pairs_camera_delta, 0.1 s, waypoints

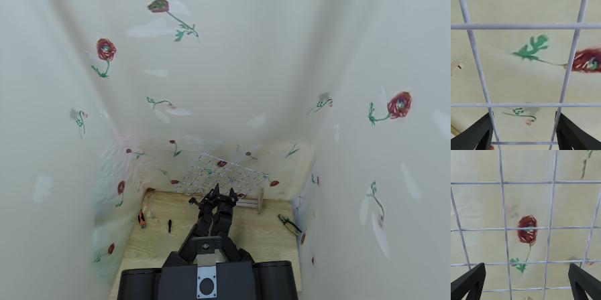R -4 186 1049, 5 -75 66, 87 36 34, 76. L -83 240 1194, 13 -70 70, 49 -57 -66, 55. Camera 1347, -1 -66 -75

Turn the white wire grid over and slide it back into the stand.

R: position x=-1 y=-1 z=+0 rotation rx=+0.3 ry=-0.4 rz=-0.4 grip=+1 | L: position x=+1 y=+0 z=+0 rotation rx=+0.3 ry=+0.0 rz=-0.5 grip=-41
